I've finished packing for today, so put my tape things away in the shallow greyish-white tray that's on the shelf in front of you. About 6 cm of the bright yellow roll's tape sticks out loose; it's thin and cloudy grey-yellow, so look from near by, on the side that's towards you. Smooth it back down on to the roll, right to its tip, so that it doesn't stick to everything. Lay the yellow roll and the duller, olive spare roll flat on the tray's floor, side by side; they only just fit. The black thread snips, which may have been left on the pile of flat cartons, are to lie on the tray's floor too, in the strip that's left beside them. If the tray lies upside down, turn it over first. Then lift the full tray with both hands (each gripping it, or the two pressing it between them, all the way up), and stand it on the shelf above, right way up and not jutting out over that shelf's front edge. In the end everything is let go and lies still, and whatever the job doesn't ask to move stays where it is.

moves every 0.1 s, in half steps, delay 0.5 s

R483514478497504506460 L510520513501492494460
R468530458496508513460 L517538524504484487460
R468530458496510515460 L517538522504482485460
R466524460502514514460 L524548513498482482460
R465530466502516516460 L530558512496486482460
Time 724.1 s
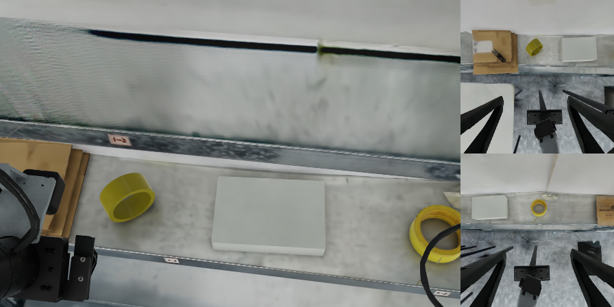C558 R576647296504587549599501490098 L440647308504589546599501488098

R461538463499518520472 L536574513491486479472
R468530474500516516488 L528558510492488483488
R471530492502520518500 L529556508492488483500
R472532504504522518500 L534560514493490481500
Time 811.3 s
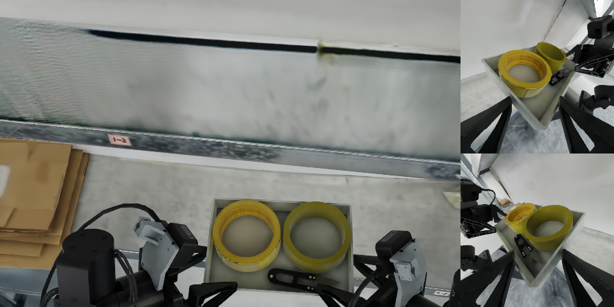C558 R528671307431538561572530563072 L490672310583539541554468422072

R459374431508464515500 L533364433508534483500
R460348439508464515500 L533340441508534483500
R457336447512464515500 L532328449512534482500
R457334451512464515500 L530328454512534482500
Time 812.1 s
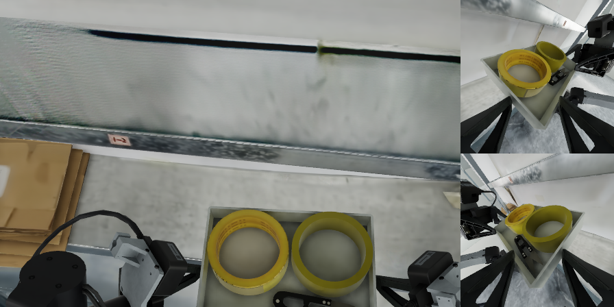C558 R529643294432536563573529562072 L490645297583537541553470421072

R462344457510466513500 L531336460514534482500
R464368474510466513500 L534358479516534482500
R465392493510466515500 L534382499514534482500
R466430515510464513500 L539420523510534485500
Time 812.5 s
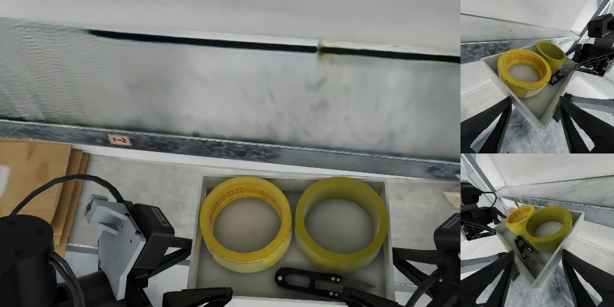C558 R528622294431536563573529562072 L490624296583538541553469421072

R467456529510462513500 L541446539510534485500
R466470519510462511500 L542460529510536487500
R464470517512460513500 L542460529514536484500
R462464521516460512500 L545458532518536483500
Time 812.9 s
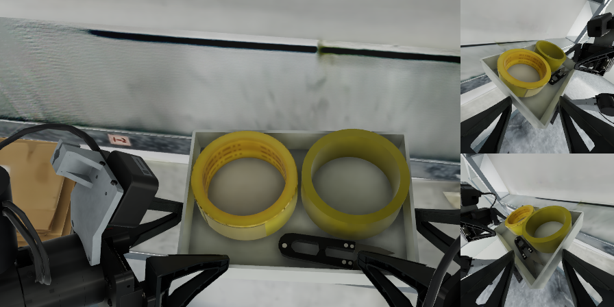C558 R529601295432535564573529562072 L490604297583537541553469421072

R459456511518458514500 L544452524520536481500
R455456514518458514500 L546454524520536483500
R455458514518458514500 L548456526518538483500
R453460510518458514500 L547456522518538483500
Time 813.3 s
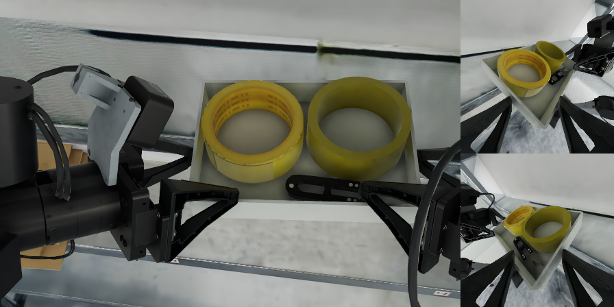C558 R531601310433538563574532559072 L493603312583540539553466422072

R450456486518458516500 L544454498518538482500
R446460475516458516500 L544460484518538482500
R445460465516458516500 L545460474518538482500
R443466467514458516500 L545468476514538482500
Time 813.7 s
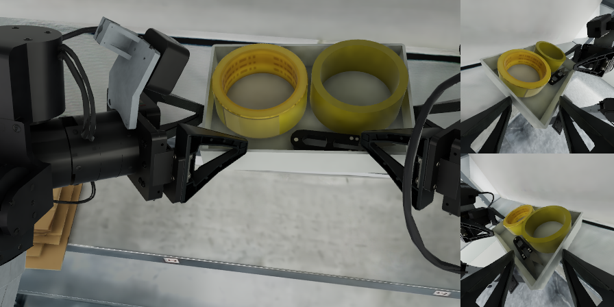C558 R533602323433539563574532559072 L495604325583539540553466422072

R443474469512458515500 L548476480510540483500
R441478467510458515500 L547482478506540483500
R441478465510458515500 L549482475506540483500
R440474462510458515500 L549478471508540483500
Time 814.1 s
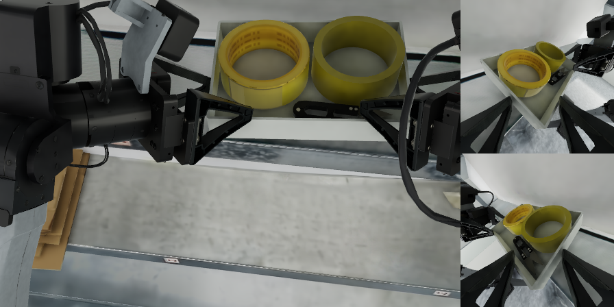C558 R534604332432539563574532560072 L496605334583539540553467422072

R440474460510456515500 L548478469508540483500
R438474462510456515500 L548478469508540483500
R438472460510456517500 L548478467508540483500
R437468454510458517500 L547474461508540483500
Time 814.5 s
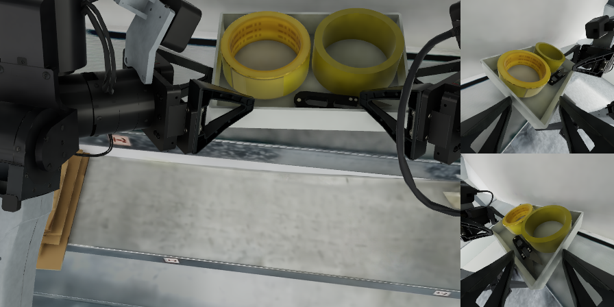C558 R534605336433538563574531560072 L496606337583539540553468422072

R437464448510458517500 L549470455510540483500
R436462446510458517500 L548468453510540483500
R436462446510458517500 L548468453510540483500
R436462444510456517500 L546468454510540483500
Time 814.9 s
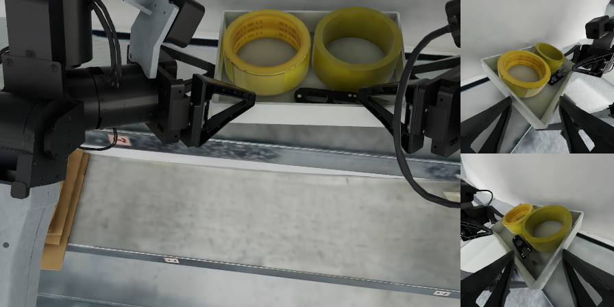C558 R535607338433539563574531560072 L497608340583539540553468422072

R436462444510456517500 L546468454510540483500
R436462446512458517500 L546468454510540483500
R436460444512458517500 L546468454510540483500
R436462444510458517500 L548468453508540483500
